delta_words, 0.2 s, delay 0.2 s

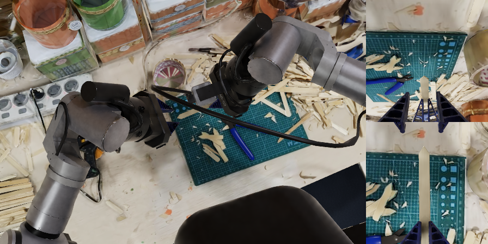R 65 1043 257, -42 89 -17, -39 0 92, 10. L -24 1016 218, 45 87 19, -38 0 92, 31. Camera 1119, 0 98 20, 100 0 0

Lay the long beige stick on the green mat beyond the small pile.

R right 0 tipaway 0 close 10 L right 10 down 4 away 4 tipaway 0 close 1
